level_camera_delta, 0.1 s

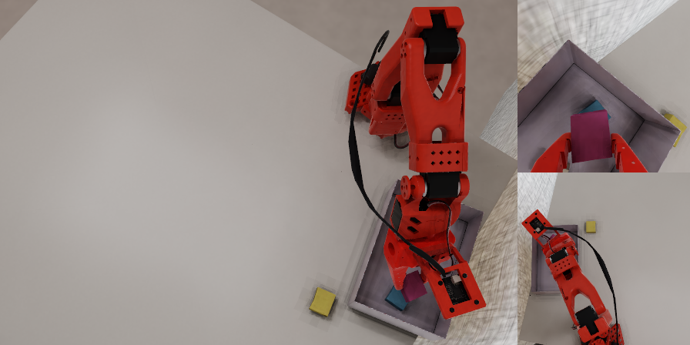R 181 700 95, -3 87 -49, -96 -16 -22, 26. Camera 766, 0 95 31, 100 0 0

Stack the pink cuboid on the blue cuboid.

R497521497501501500488
